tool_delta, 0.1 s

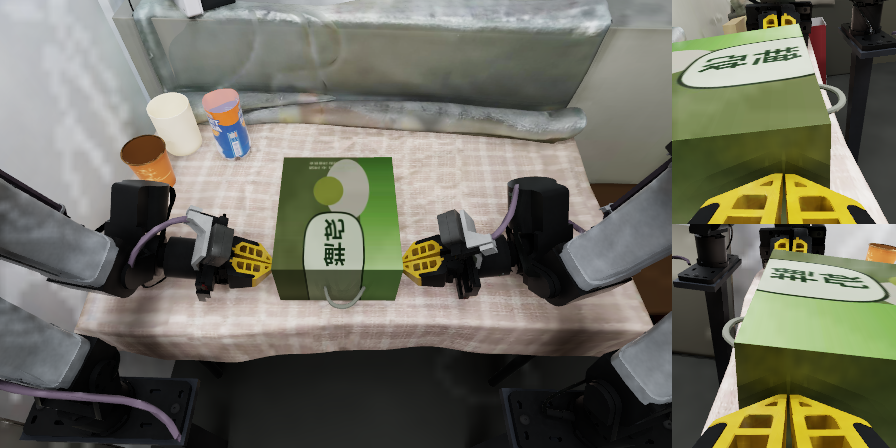R 96 493 274, -98 19 -1, -3 -13 99, 0. L -105 492 274, 98 20 0, -3 13 -99, 0. Camera 560, -1 82 57, 100 1 0

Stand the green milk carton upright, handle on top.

R503496508503501502500 L505504506496502497500
